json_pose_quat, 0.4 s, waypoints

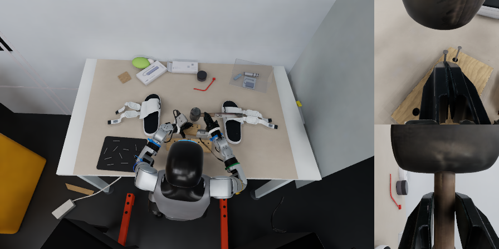R 384 -70 134, 84 53 12, -10 -6 99, 20. L 365 -1 51, 51 -77 -39, -83 -55 1, 1. Camera -175 -16 1037, 48 3 -88, 10 -99 2
{"right": {"position": [0.384, -0.070, 0.134], "rotation": [0.362, 0.322, 0.581, 0.654], "gripper": 0.020}, "left": {"position": [0.365, -0.001, 0.051], "rotation": [0.264, 0.737, -0.391, 0.483], "gripper": 0.001}}

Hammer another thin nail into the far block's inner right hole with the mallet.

{"right": {"position": [0.384, -0.069, 0.126], "rotation": [0.353, 0.331, 0.594, 0.642], "gripper": 0.000}, "left": {"position": [0.365, -0.001, 0.043], "rotation": [0.263, 0.736, -0.394, 0.483], "gripper": 0.000}}
